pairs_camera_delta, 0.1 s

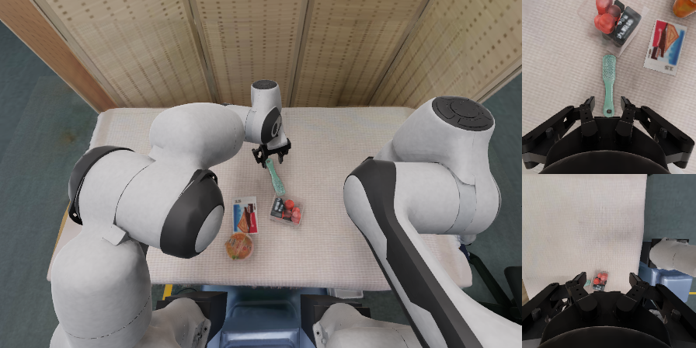R 251 63 593, 1 43 90, -4 90 -43, 85. L 43 -45 913, 10 61 78, -95 30 -11, 53. Camera 878, -2 -40 -92

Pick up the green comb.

L: position x=-2 y=+6 z=+16 rotation rx=+0.4 ry=+0.1 rz=+0.3
